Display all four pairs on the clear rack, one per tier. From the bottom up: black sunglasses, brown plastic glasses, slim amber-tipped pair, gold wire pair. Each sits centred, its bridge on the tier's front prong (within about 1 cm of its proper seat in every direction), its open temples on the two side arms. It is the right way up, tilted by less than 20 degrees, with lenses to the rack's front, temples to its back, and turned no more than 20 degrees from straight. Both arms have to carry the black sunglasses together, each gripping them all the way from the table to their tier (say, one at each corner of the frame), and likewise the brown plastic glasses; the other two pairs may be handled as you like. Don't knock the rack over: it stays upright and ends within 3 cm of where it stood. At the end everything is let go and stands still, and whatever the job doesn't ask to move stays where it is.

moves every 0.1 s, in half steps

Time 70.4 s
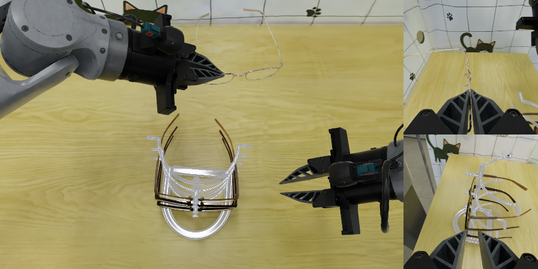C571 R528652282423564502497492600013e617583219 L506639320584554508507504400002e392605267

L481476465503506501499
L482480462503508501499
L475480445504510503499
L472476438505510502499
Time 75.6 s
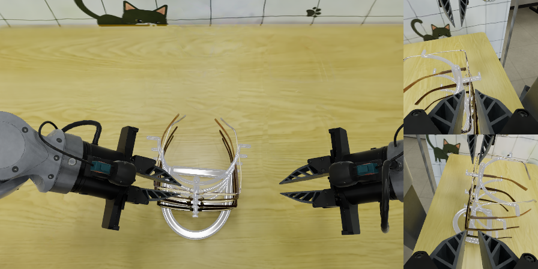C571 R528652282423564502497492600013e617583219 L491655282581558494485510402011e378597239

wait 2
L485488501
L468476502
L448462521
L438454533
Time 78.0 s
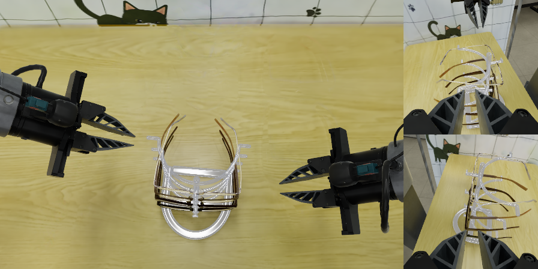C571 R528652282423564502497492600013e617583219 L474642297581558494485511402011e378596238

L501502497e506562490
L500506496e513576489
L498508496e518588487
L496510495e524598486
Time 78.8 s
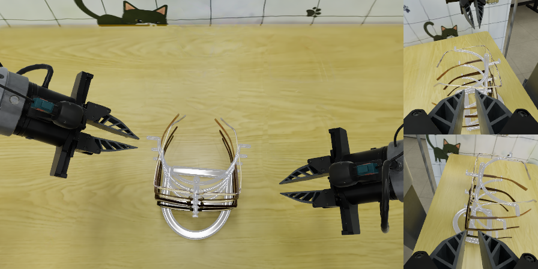C571 R528652282423564502497492600013e617583219 L476643296580559492482512402011e384618237

L488502503496492497500e550594484
L488500503496492497500
L484506503496492500500
L482508504496490500500
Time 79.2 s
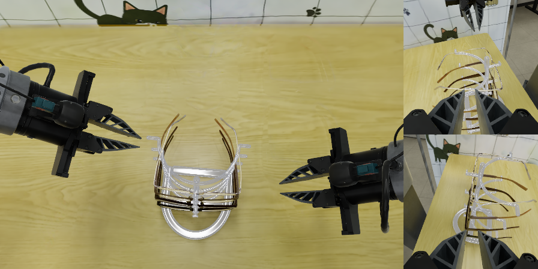C571 R528652282423564502497492600013e617583219 L476642296581558492481512402011e388626237

L481508503496490500500
L484504503496492502500
L489498505
L495498504
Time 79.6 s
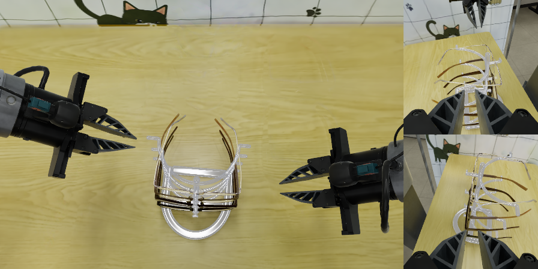C571 R528652282423564502497492600013e617583219 L475643296581558493485510402011e389628236

L496500502
hold
hold
Re500520491
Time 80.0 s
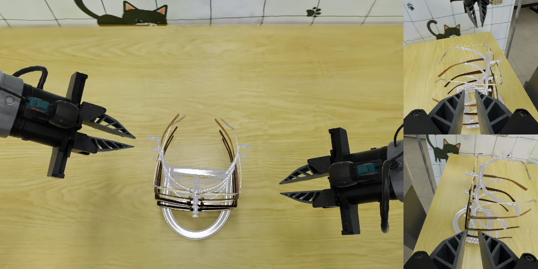C571 R529652281423564502497493600013e617584219 L474643297581558494485510402011e389628235

Re500542482
R499492507e498558479
R499492507e495570476
R499496503e489586474
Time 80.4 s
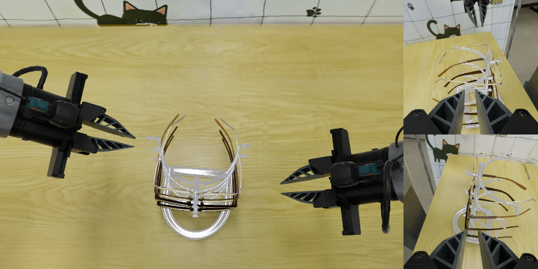C571 R529652282423564503497493600013e616590215 L474643297581559494485510402011e389628235

Re484604472
R494498501e478622473
R489496501e472638476
R485496501e463650480
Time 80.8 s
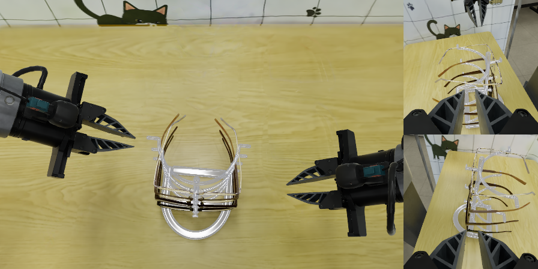C571 R531652281424565504499493600013e615598211 L474643297581559494485510402011e389628235

R479494502500496504500e455660486
R472492502500494504500e453654494
R469490504501494506500e460630504
R466488503501492506500e469600513
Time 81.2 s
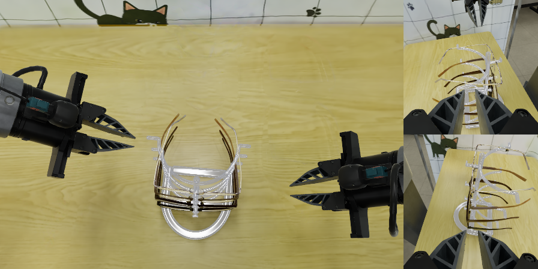C571 R532653281425566504499494600013e611611208 L474643297581559494485510402011e389628235

R469488504501492506500
R476490505503494505500
R484498499
R487500495
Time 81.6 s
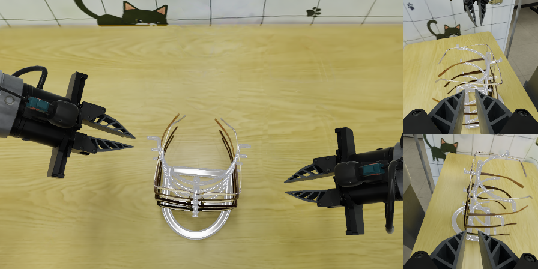C571 R530651282423564504499492600013e609617208 L474643297581559494485510402011e389628235

R487500495
R487500495
R490500498
R493500499
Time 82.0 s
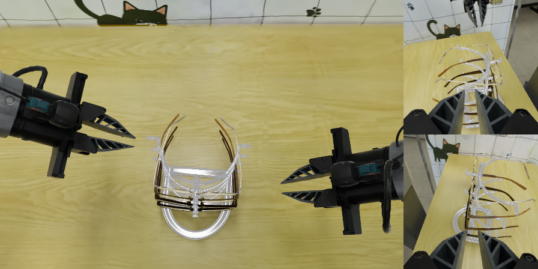C571 R529651282423564502497492600013e609618210 L474643297581559494485510402011e389628235

R496500500
hold
hold
hold
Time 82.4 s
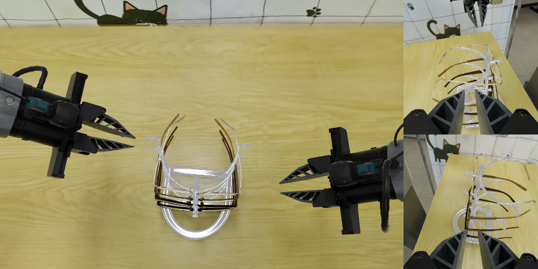C571 R528651282423564502497492600013e609618210 L474643297581559494485510402011e389628235

hold
hold
hold
hold
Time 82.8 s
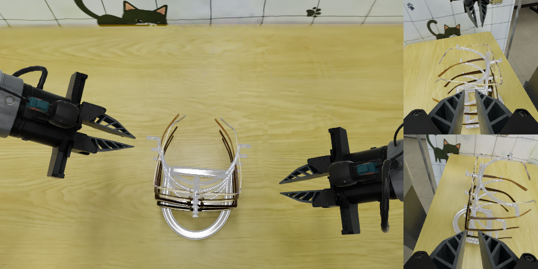C571 R528651282423564502496492600013e609618210 L474643297581559494485510402011e389628235

hold
hold
hold
hold
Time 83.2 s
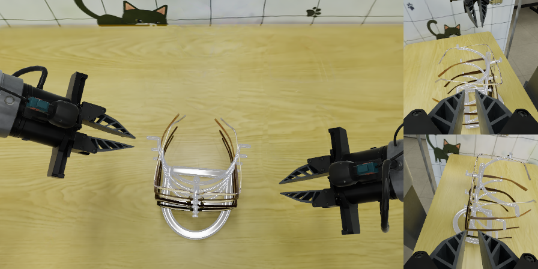C571 R528651282423564502496492600013e609618210 L474643297581559494485510402011e389628235

hold
hold
hold
hold
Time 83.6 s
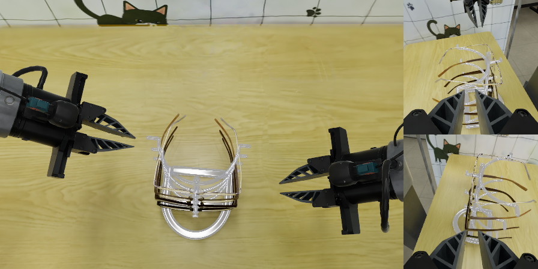C571 R528651282423564502496492600013e609618210 L474643297581559494485510402011e389628235

done
